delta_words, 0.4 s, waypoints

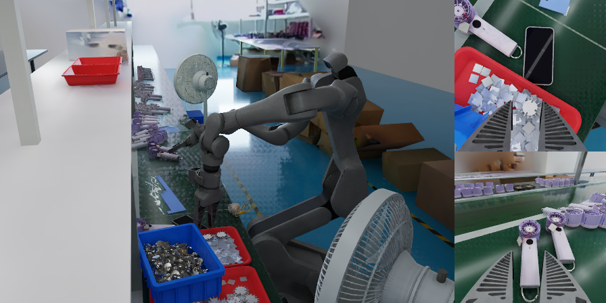R -300 750 2098, -82 53 22, 26 0 97, 57. L -83 750 1273, -12 99 11, 73 1 68, 53. Base. Camera 816, 0 34 94, 100 0 0

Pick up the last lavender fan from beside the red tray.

R right 26 up 21 near 51 tipaway 3 ccw 12 tipleft 1 open 7 L left 34 up 7 away 12 tipaway 3 ccw 13 tipleft 8 open 1 B500500500
